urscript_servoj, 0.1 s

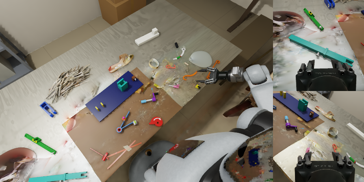R joints -107 54 78 104 7 0 -66, 328 -471 171, 69 38 -62, 66 -67 33, 61. L joints 119 -75 -89 -113 -13 38 52, 212 534 107, 65 -3 -76, 0 -100 3, 50. Camera 138 129 960, 36 -24 -90, -55 -83 0
servoj([-1.8739, 0.9341, 1.3597, 1.8228, 0.1163, 0.0038, -1.1483]) # right
rq_move(102) # right
servoj([2.0812, -1.3055, -1.5510, -1.9737, -0.2215, 0.6573, 0.9137]) # left
rq_move(130) # left

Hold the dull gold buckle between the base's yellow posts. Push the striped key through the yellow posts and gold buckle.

servoj([-1.8537, 0.8954, 1.3310, 1.7831, 0.0775, 0.0952, -1.1385]) # right
rq_move(143) # right
servoj([2.0838, -1.3287, -1.5398, -1.9547, -0.1968, 0.7005, 0.8696]) # left
rq_move(150) # left
